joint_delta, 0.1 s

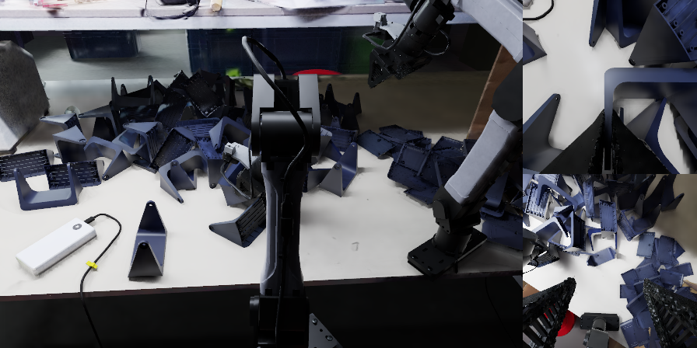R joints -13 78 99 -84 -7 -12, 280 -270 316, 46 2 -89, 2 -100 -1, 94. L joints -35 114 74 -35 -35 -66, 390 71 58, 51 34 -79, 56 -83 1, 9. Camera -252 432 616, 69 -46 -57, -55 -83 0

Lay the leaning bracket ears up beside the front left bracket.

L501475498498503500491
